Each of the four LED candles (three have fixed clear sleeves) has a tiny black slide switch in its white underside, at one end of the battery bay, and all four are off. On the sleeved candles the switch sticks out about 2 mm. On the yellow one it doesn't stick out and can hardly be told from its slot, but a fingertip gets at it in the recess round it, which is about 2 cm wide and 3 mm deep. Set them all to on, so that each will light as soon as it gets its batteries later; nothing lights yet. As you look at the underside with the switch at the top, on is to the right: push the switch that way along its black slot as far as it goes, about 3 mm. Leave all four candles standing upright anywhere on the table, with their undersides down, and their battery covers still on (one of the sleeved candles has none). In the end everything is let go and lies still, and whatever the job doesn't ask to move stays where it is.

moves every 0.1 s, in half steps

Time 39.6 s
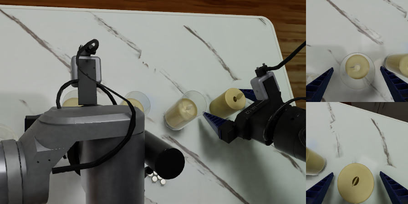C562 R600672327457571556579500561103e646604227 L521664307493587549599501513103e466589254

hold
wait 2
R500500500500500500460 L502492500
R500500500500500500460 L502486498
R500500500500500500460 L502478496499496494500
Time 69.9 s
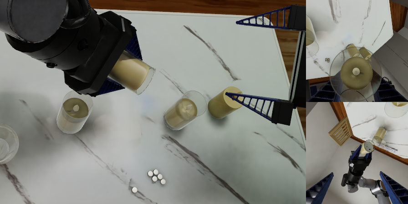C562 R570610318415548522505550413103e646602246 L540638319562576516541450577051e465591251

L507528493521512530490
L507530493521512530490
L505530492521514530490
L507528493521514530490
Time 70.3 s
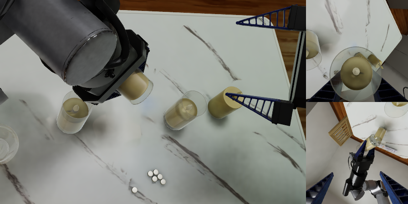C562 R570610318415548522505550414103e646602246 L542644318546585524558450564051e466591252

L507528493521512530490e518512502
L509530491522514528490e520514500
L507530489520514528490
L505532490519512530490
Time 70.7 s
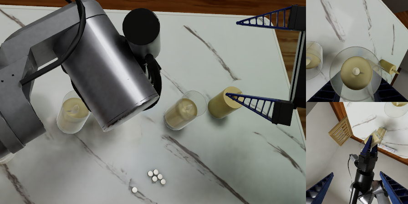C562 R570610318415548522505550414103e646602245 L543650316530589534574455550051e470593253

L507528495521512530490
L507530493519514530490
L507530493519514530490
L505530494521512530490
